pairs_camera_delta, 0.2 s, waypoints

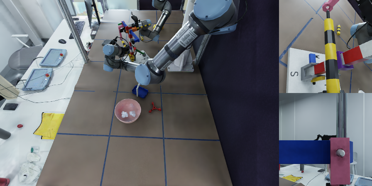R -180 -598 1329, -89 37 -26, -45 -73 51, 18. L -109 -376 1261, 38 -22 90, 67 -61 -43, 22. Camera 1016, -2 -58 -82

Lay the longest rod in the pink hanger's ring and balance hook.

R: position x=+0 y=+0 z=+0 rotation rx=+0.1 ry=+0.0 rz=+0.0 grip=+1 | L: position x=+2 y=-7 z=+6 rotation rx=-0.6 ry=+0.8 rz=-0.6 grip=-22
